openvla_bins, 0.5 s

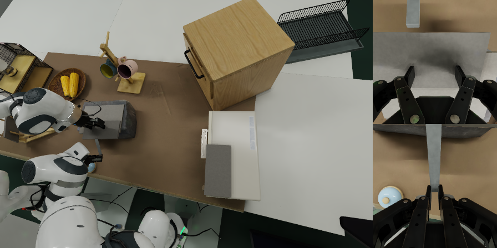R -437 167 879, 16 5 99, 99 -5 -16, 14. L -464 17 910, 16 33 93, -99 3 16, 71. Camera 921, -15 -34 -93

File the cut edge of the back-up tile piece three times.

85 127 150 157 128 124 0 128 128 128 128 128 128 205
